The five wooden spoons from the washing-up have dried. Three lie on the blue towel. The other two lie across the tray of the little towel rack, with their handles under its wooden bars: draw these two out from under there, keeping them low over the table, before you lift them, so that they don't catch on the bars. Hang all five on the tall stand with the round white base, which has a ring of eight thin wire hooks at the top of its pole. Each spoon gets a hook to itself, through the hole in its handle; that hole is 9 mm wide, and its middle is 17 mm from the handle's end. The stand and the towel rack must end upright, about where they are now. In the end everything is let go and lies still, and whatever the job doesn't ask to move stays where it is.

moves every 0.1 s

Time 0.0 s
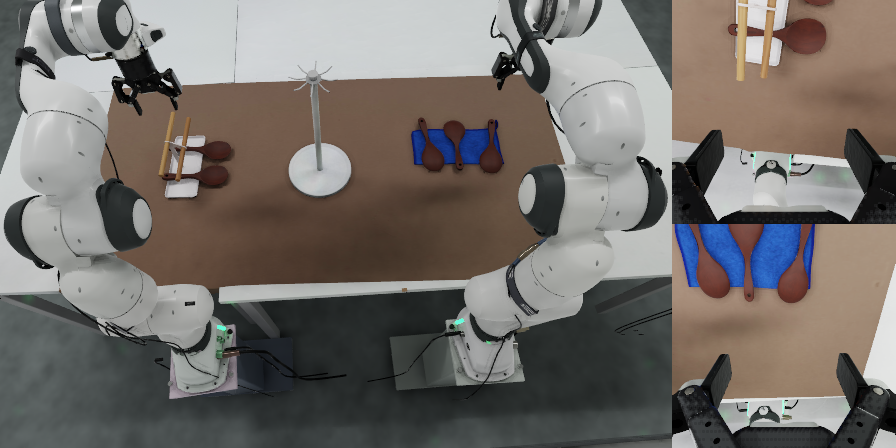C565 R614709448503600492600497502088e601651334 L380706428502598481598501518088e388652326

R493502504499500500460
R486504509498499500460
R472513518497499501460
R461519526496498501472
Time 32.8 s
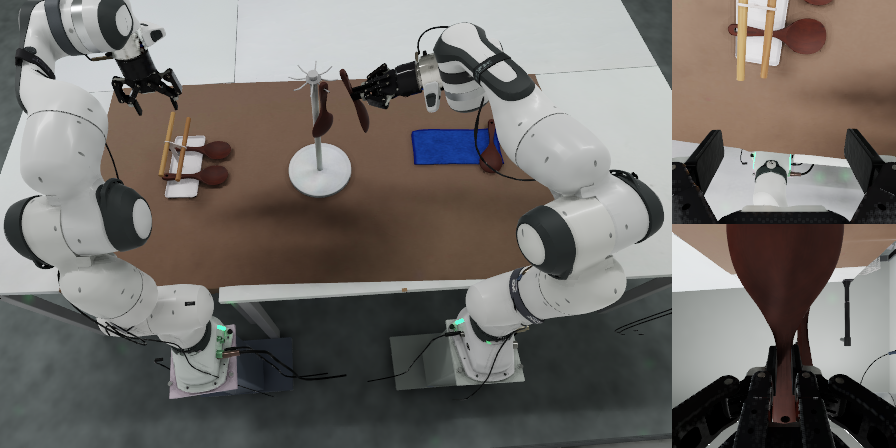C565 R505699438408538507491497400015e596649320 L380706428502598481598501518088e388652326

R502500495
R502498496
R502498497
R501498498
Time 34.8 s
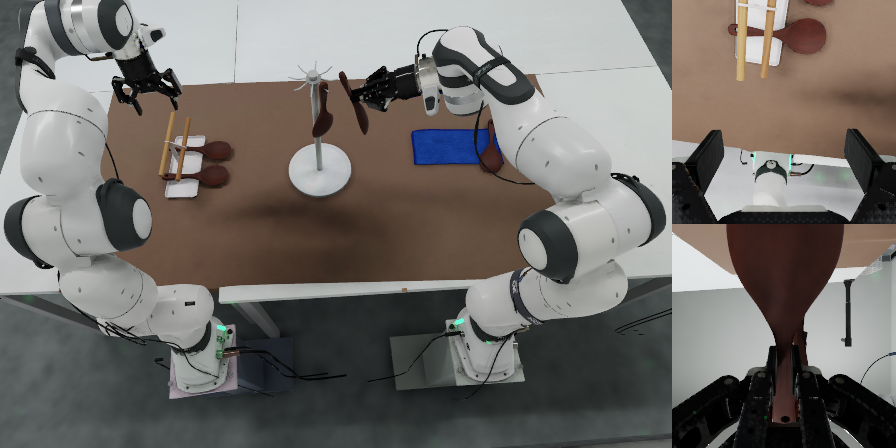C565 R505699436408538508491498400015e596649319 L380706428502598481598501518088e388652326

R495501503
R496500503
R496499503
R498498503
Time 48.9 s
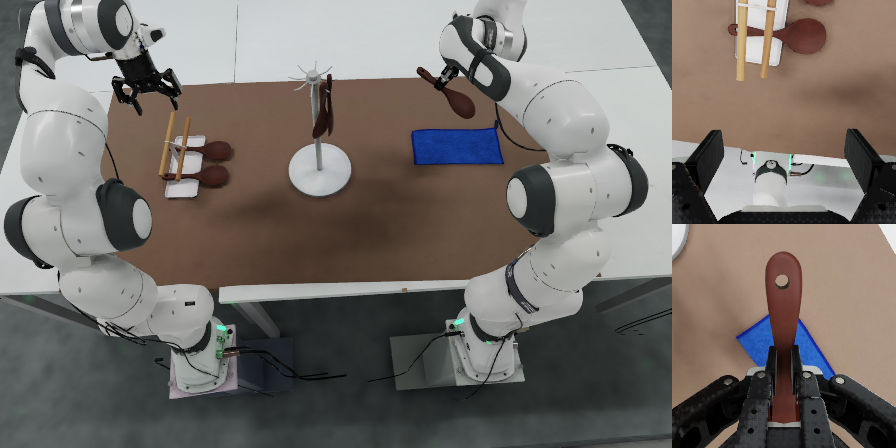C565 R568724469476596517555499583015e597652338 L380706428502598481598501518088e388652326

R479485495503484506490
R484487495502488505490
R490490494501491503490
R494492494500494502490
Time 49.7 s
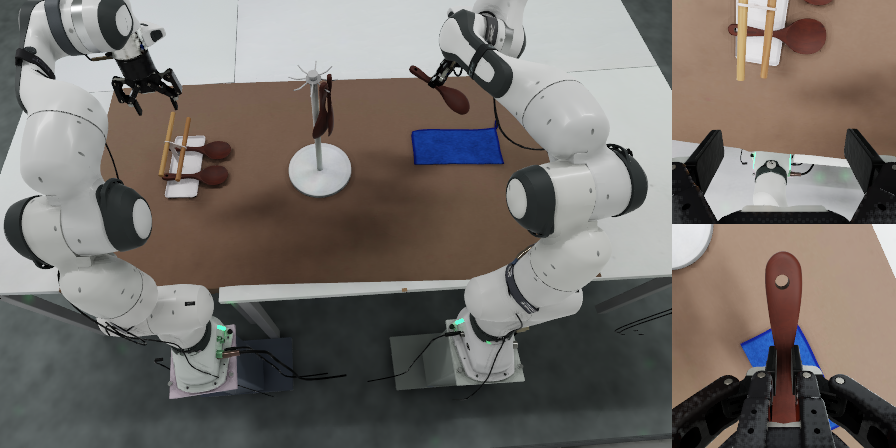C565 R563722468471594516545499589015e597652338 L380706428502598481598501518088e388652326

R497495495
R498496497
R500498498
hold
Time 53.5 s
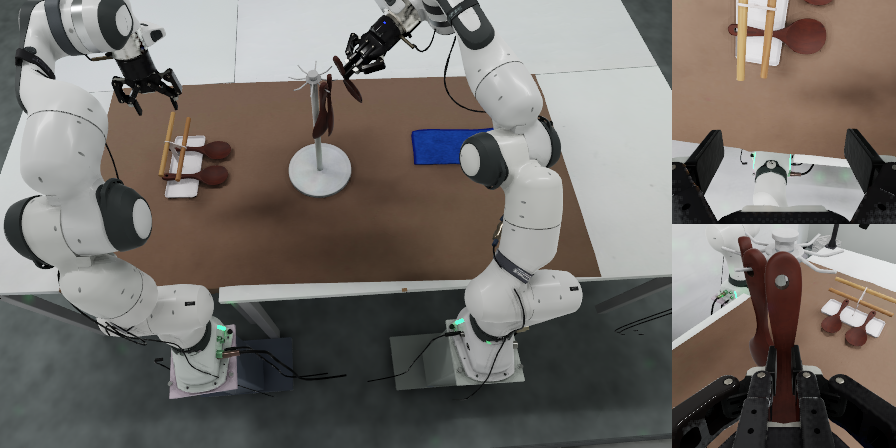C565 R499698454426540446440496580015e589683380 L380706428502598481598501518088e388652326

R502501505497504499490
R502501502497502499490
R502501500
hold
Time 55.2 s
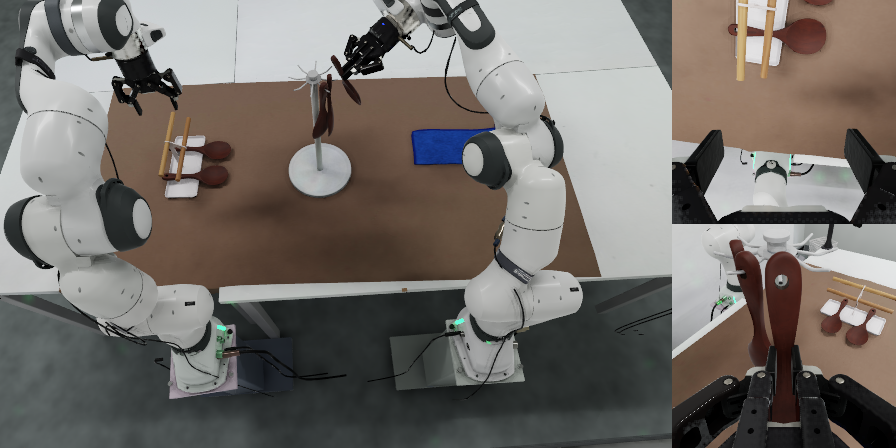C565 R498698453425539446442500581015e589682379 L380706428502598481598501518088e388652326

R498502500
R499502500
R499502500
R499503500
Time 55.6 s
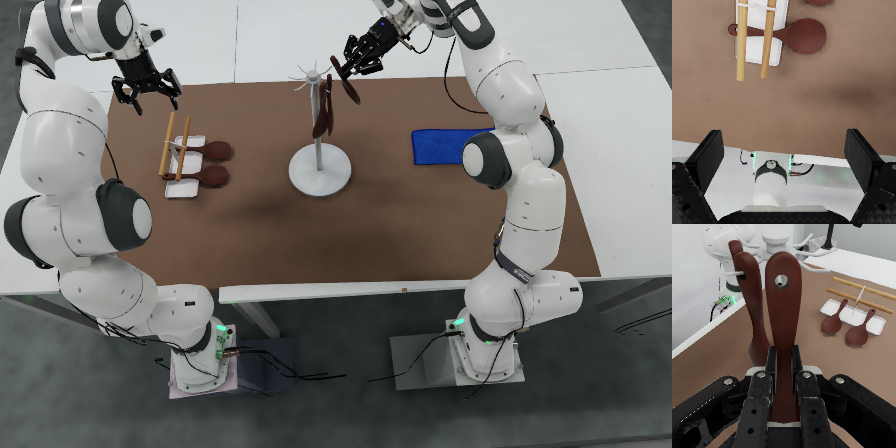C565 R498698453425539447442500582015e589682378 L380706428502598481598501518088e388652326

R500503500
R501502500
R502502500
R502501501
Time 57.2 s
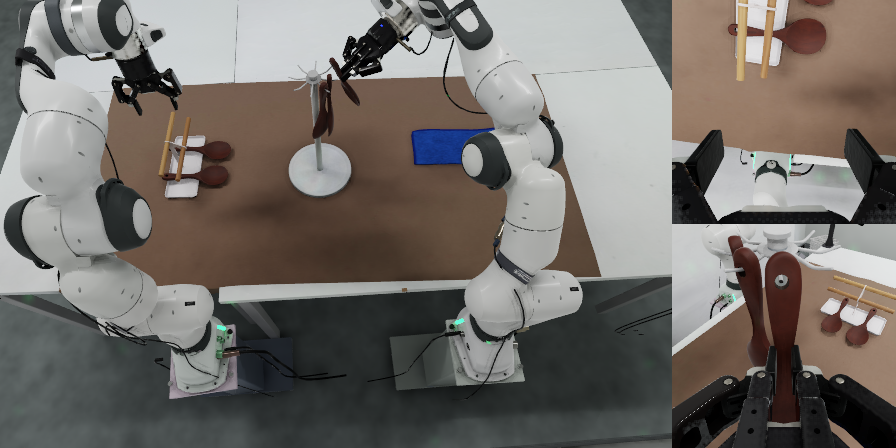C565 R497699453425539446441499581015e589681378 L380706428502598481598501518088e388652326

R498503499
R498503499
R498503499
R499502500
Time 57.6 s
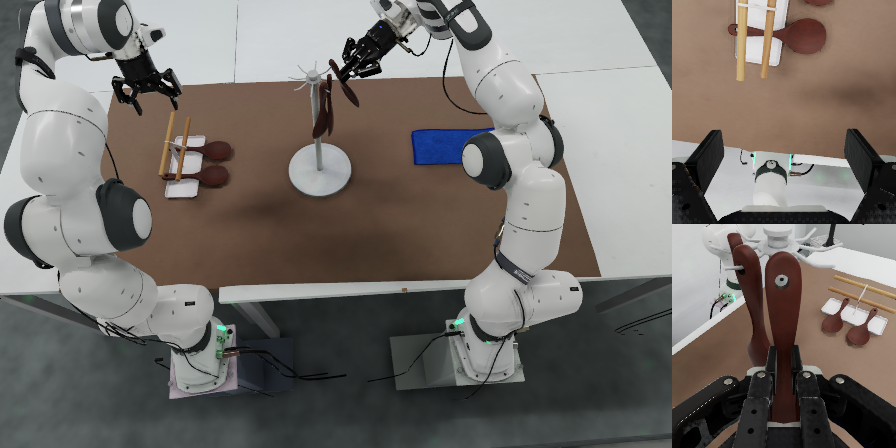C565 R497700452425539446441499581015e589681378 L380706428502598481598501518088e388652326

hold
hold
hold
hold
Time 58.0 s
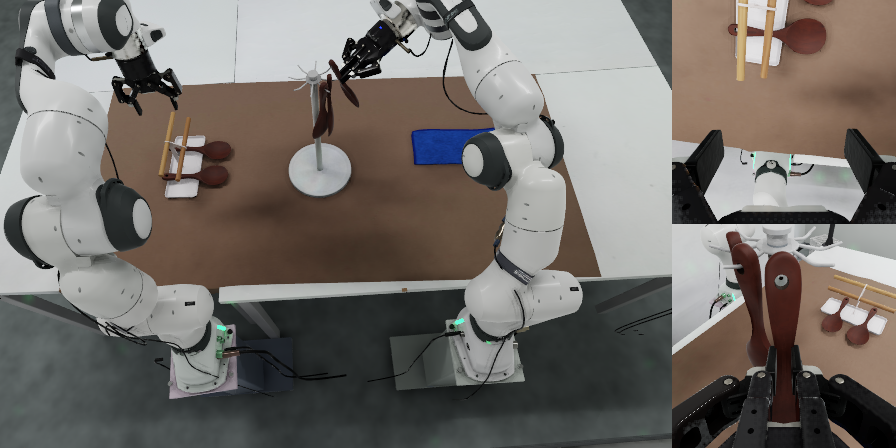C565 R497700452425539447442499581015e589681378 L380706428502598481598501518088e388652326

hold
hold
hold
R499500499
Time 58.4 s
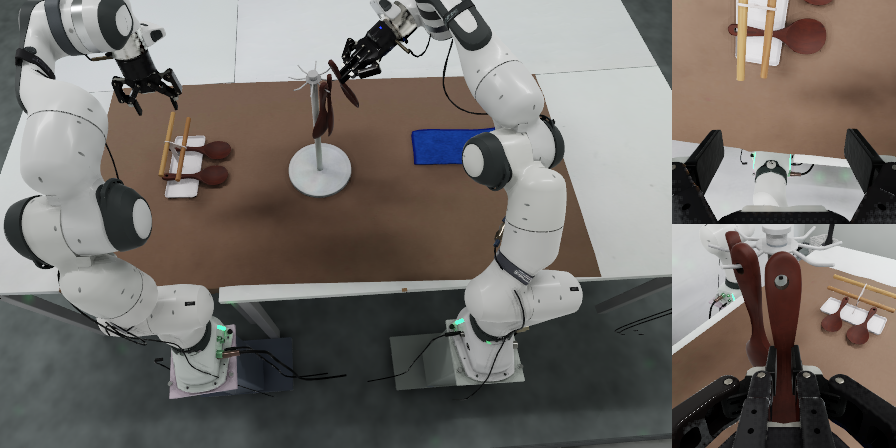C565 R497700452425540447442499581015e589680377 L380706428502598481598501518088e388652326

hold
R497501498
R496501497
R495501496
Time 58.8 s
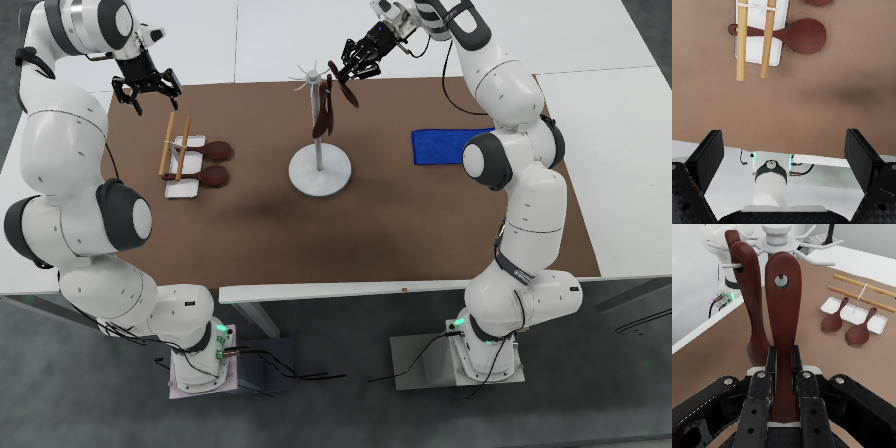C565 R496701452425540447442499581015e589680377 L380706428502598481598501518088e388652326

R494501496
R494501495
R494501495
R494501495
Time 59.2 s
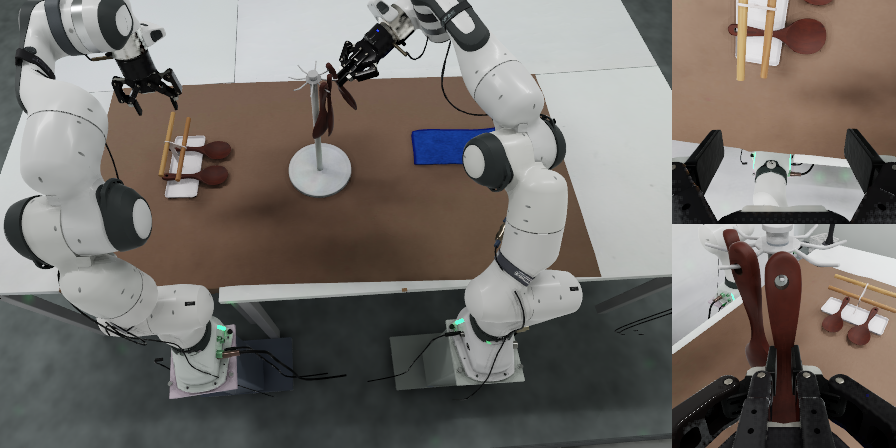C565 R495701451425540447442499581015e588679376 L380706428502598481598501518088e388652326

R493501496
R495500497
R496500498
R497499499
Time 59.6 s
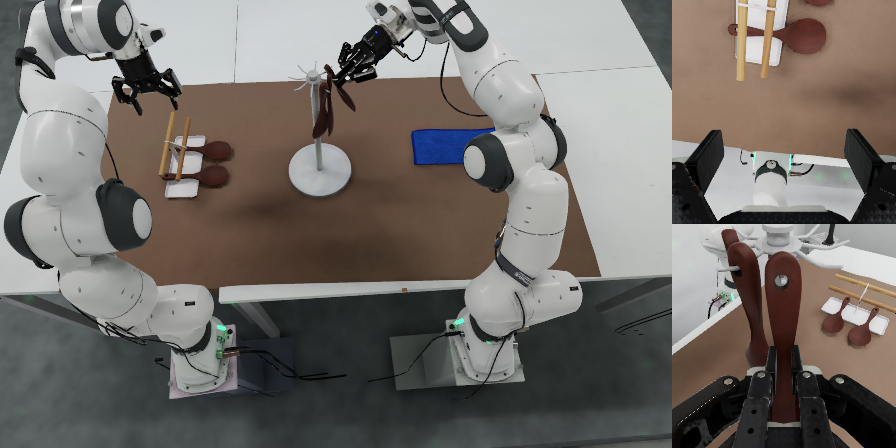C565 R494702450425540447442499581015e588678375 L380706428502598481598501518088e388652326

R497500499
R498500499
R498500499
R498500499
R498500499
R498499499
R498499499
R498500500
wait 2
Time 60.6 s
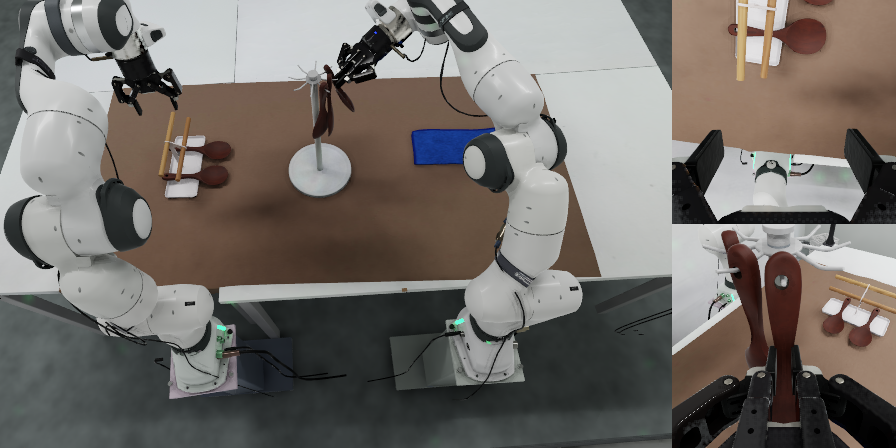C565 R494702450425540447442499581015e588678375 L380706428502598481598501518088e388652326

hold
hold
R500499501500500501528 L503504506501496500500
R501499502500500501528 L505508511502492500500
R505498505500500501528 L510519522504484501500
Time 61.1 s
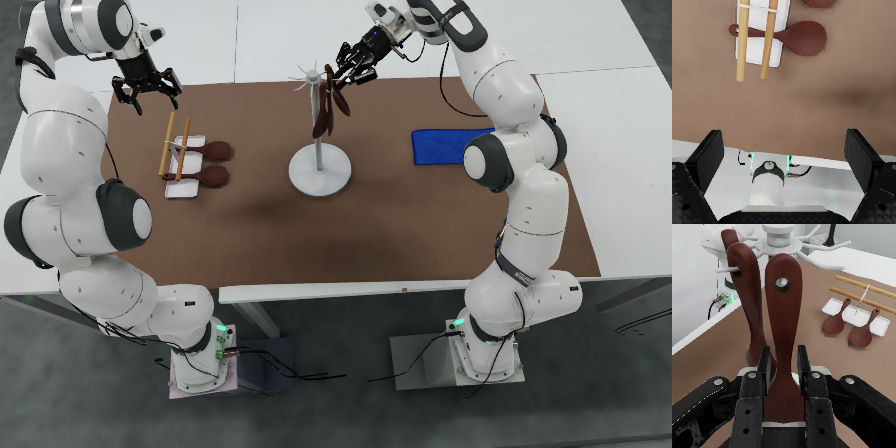C565 R494702450425540447442499581033e588678375 L380706430502598482598502522088e388652326

R509497507500500500516 L515531530506477501500
R519494513 L520548536507470501500
R527491518501498499500 L522560538507466501500
R535487522502495497500 L521569535506463501500
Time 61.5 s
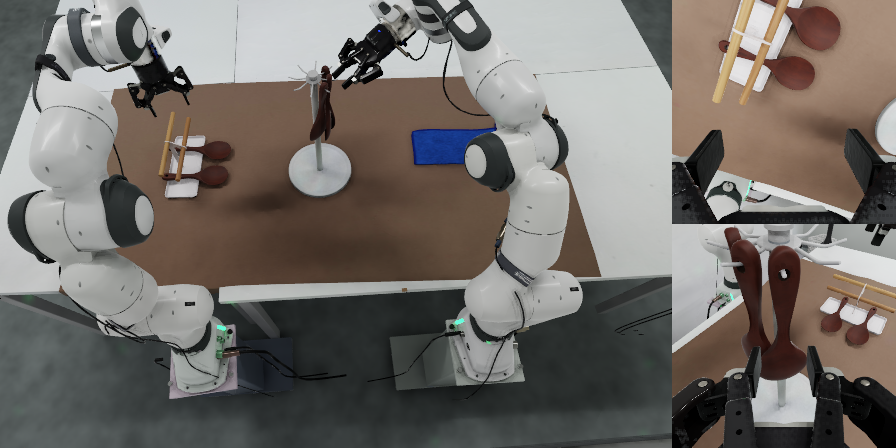C565 R497701452425540447442498581042e589679377 L383718440503600490587502549088e388653328

R532489520502494496500 L516551523504473500500
R531492521503495494500 L515552521504473501500
R527499518504496494500 L511532513503482500500
R519502513503498495500 L508519508503488499500
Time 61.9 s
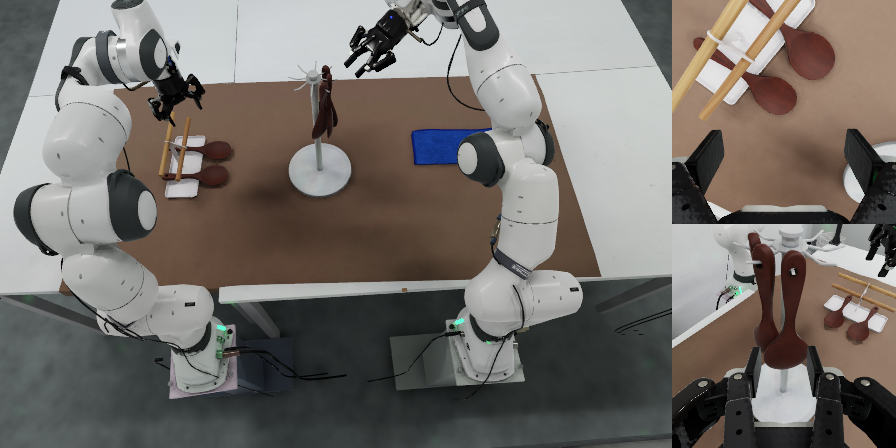C565 R505697456428542445438497578042e589690384 L387732446503600494573502568088e388654331

R512505508502499495500e488550522 L505508503502494499500
R507505504501500495500e490537515 L504502502502496499500
R504503500501500495500 L504501501501497499500
R501502497501499495500 L504501500
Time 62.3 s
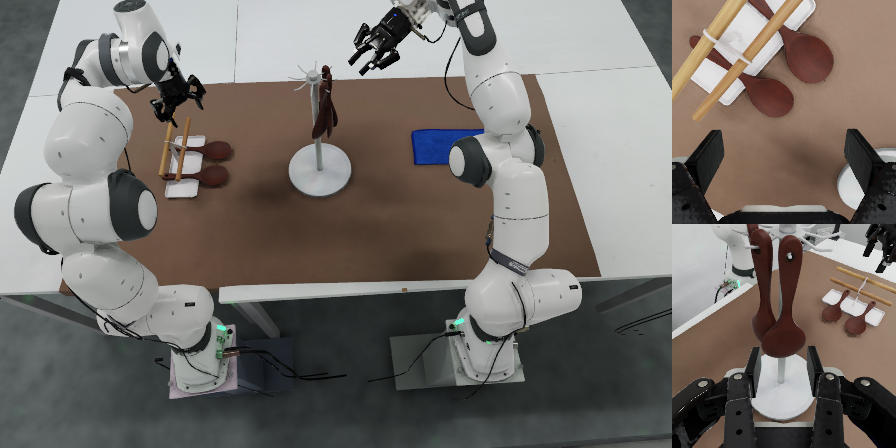C565 R507698459429544445438496578042e587698388 L387733447503600495571502570088e388654332

R500500495500499496500 L504501500
R502498497 L503502499
R503495500 L502501499
R504491502
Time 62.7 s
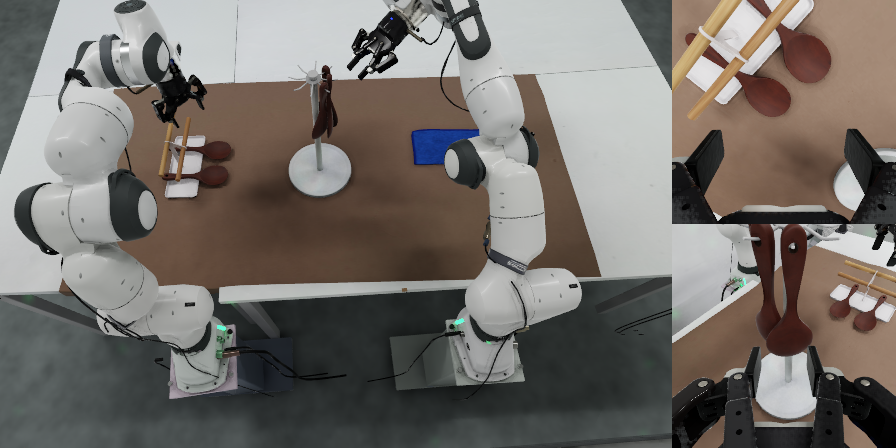C565 R507700458431545444437500578042e586701389 L388734447503600495570501571088e388654332

R503489502
R502490501
R501493500
R501497500
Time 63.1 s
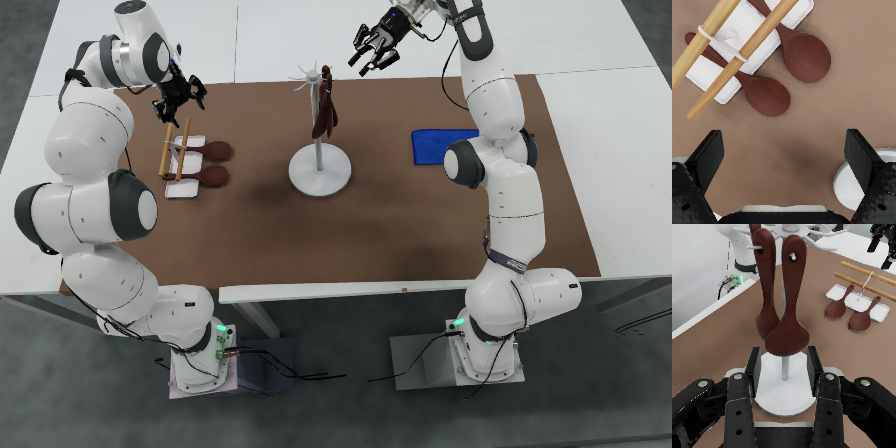C565 R507698458430546445437498578042e586702389 L388734447503600495570501571088e388654332

hold
hold
hold
hold
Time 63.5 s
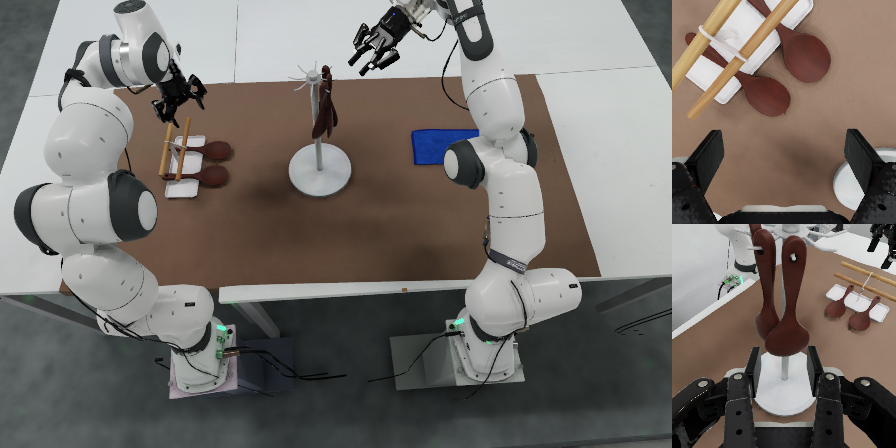C565 R507698458430546445437498578042e586702389 L388733447503600496570501571088e388654331

hold
hold
hold
hold
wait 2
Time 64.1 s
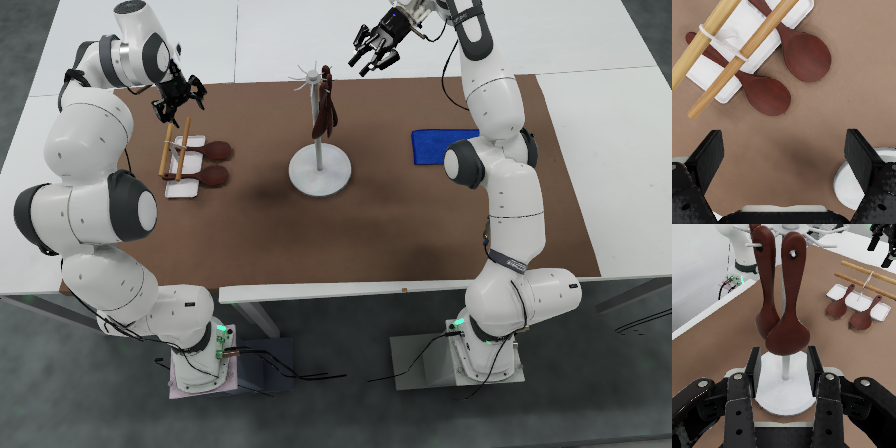C565 R507698458430546445438498578042e586702389 L388734447503600495570501571088e388653331

R499498499
R499498499
hold
hold
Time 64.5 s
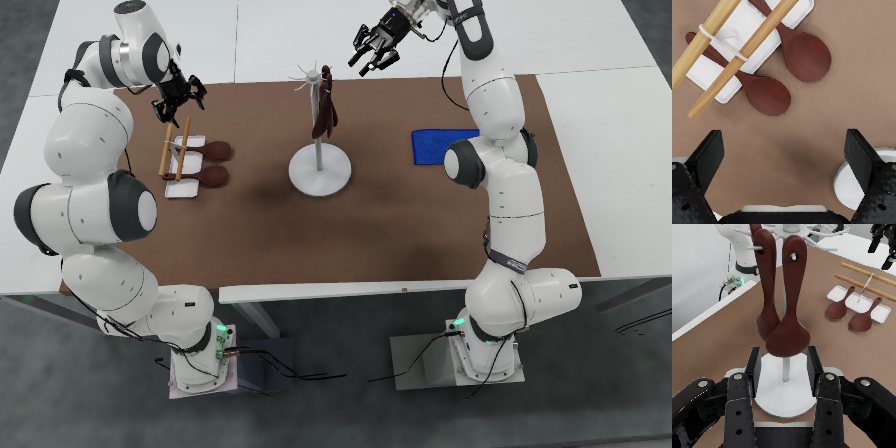C565 R507698458430545445437498578042e586702389 L388734447503600495570501571088e388653331

hold
hold
hold
R500502502
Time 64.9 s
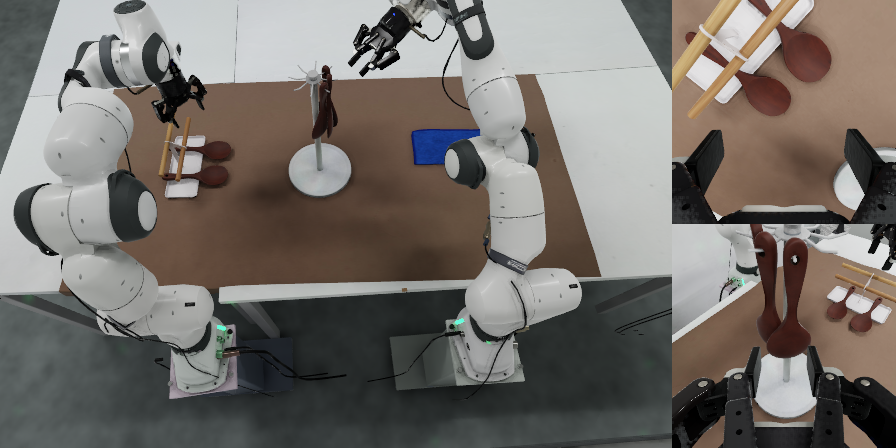C565 R507697457430545445437498578042e586702389 L388734447503600495570501571088e388653331

R500502502
R500502502
hold
hold
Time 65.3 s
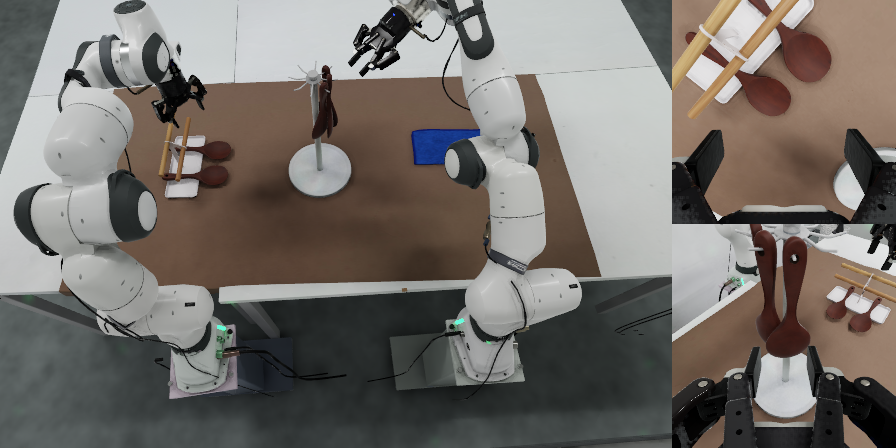C565 R507698458430545445437498578042e586702389 L388734447503600495570501571088e388653331

hold
hold
hold
hold
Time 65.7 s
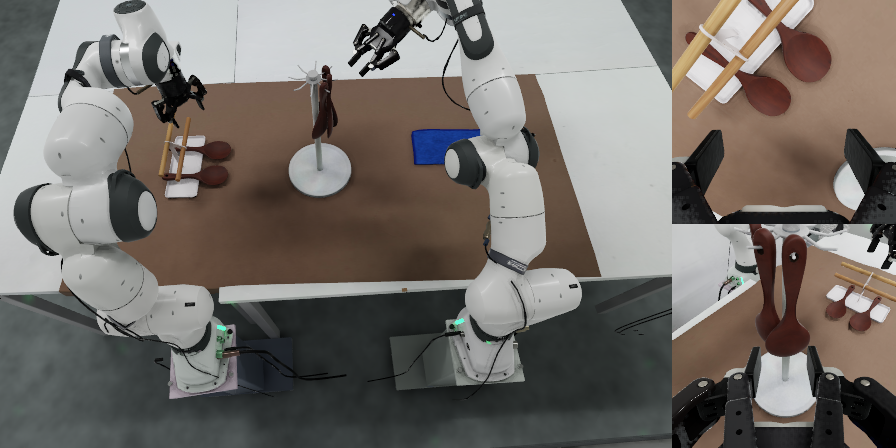C565 R507698458430546445437498578042e586702389 L388734447503600495570501571088e388653331

L502506505501496500500
L504512509501492501500
L507526516502484502500
L509540522502478502500
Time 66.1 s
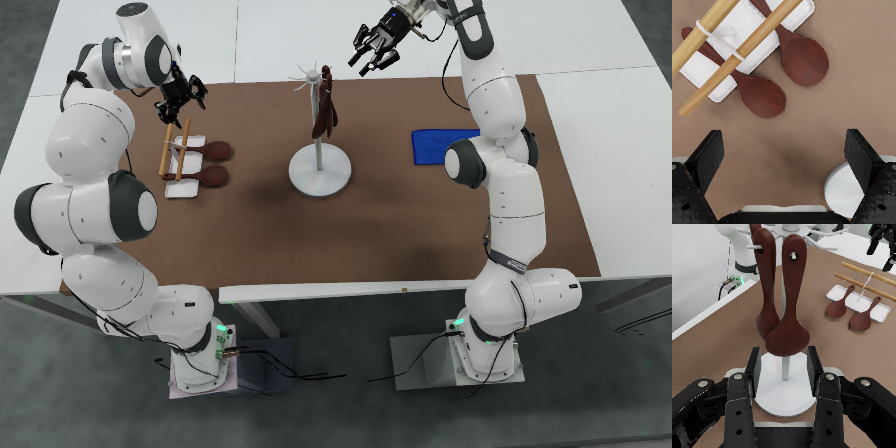C565 R507698458430546445437498578042e586702389 L389736448503600497563500578088e389654332

L510557525502472503500
L509570526501467504500
L506576523500464504500
L503578520500463505500
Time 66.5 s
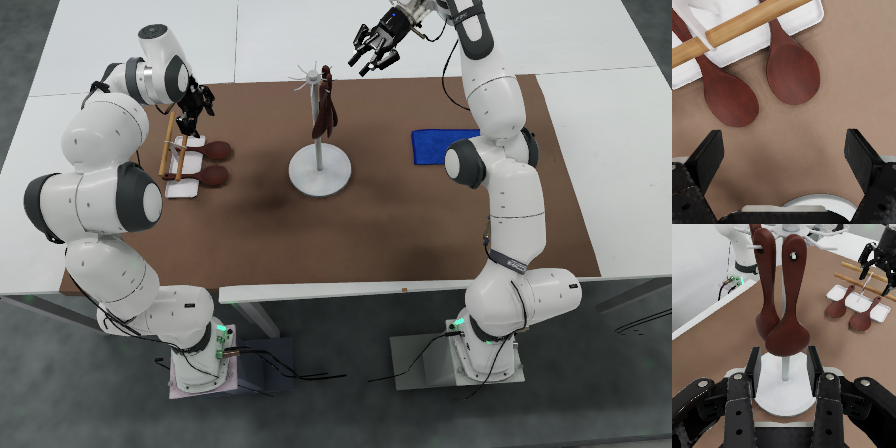C565 R507698458430546445437498578042e586702389 L393754454503600500533499594088e389656338

L500571517500468505500
L497564514500472505500
L496552511500483504500
L494543509500491504500
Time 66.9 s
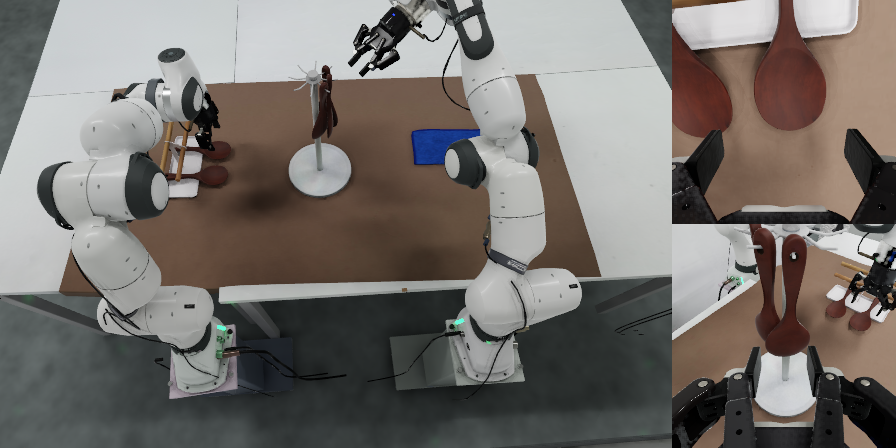C565 R507698458430546445437498578042e586702389 L395772456502600500507500600088e389659346

L493531508500496503500
L493523507500499503500
L493514507501499504500
L494510506501500503500
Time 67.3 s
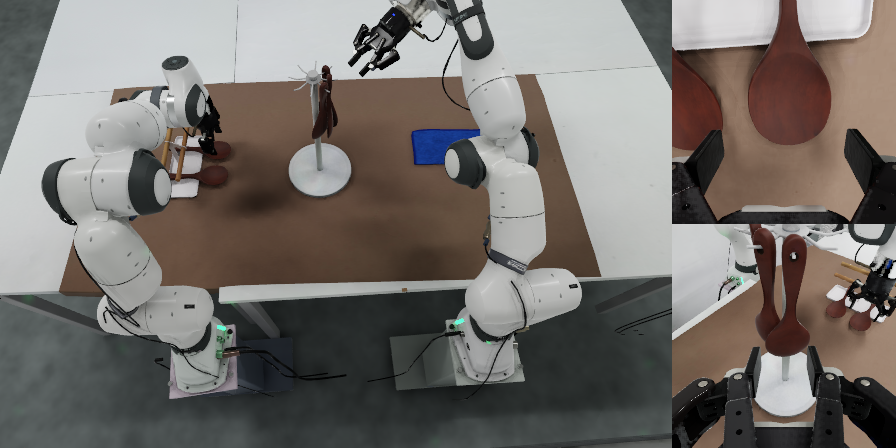C565 R507698458430546445437498578042e586702389 L394777457502600500505500600088e389661349

L495507506501500503500
L494507505500500503500
L494506505500500503500
L494506505500500503500
L495506505500500503500
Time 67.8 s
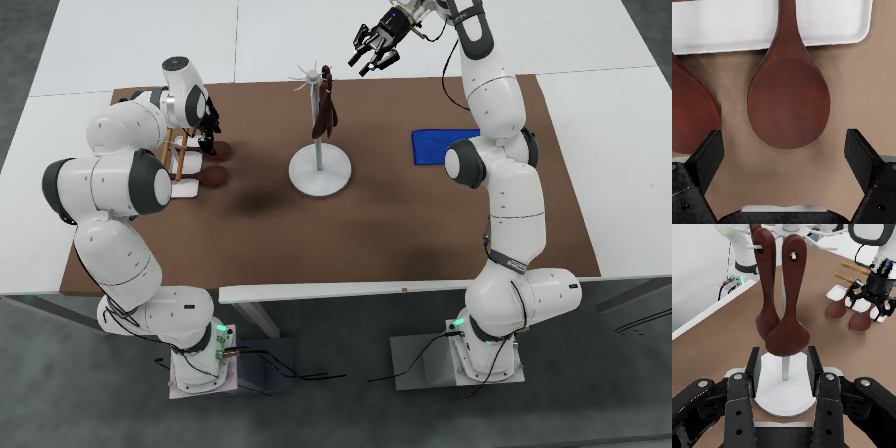C565 R507698458430546445437498578042e586702389 L393778457501600500505500600088e389661349

L498505505
L499504505
L500501504
L500499504
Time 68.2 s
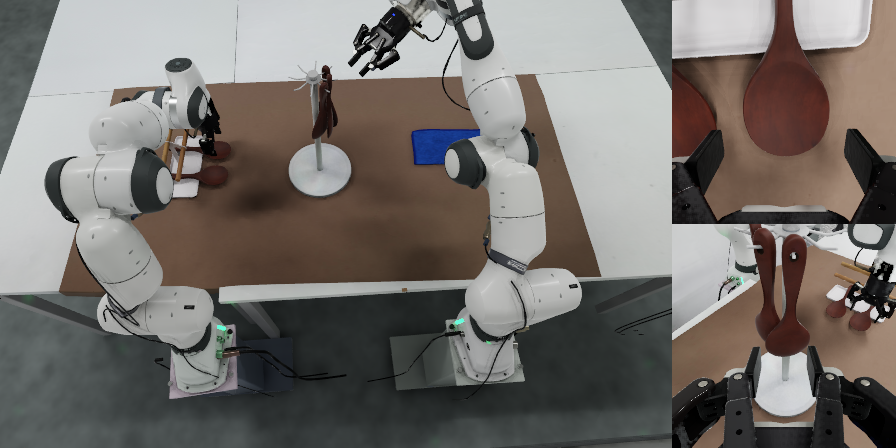C565 R507698458430546445437498578042e586702389 L393780458499600500505500600088e390662350

L499498502
L500498501
hold
hold
